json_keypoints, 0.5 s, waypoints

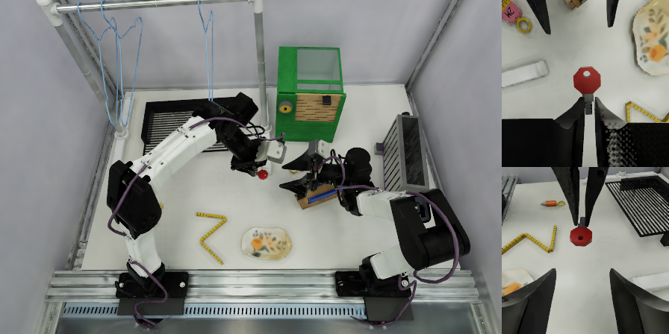R 265 -73 170, 17 99 -1, 99 -17 -1, 56. L 276 11 178, -15 -54 -83, -97 25 1, 11. Camera -174 -13 980, 50 4 -87, 0 -100 -4
{"right": {"points": [244.9, -191.7, 172.0, 227.4, -67.1, 170.9, 301.9, -79.6, 170.0]}, "left": {"points": [293.2, 75.8, 277.4, 260.7, 14.4, 178.3, 290.6, 6.9, 178.0]}}

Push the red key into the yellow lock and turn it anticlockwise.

{"right": {"points": [241.8, -155.6, 169.8, 228.6, -30.4, 169.4, 303.0, -45.5, 168.1]}, "left": {"points": [293.1, 76.1, 278.0, 266.0, 13.3, 178.9, 285.4, 8.4, 178.8]}}
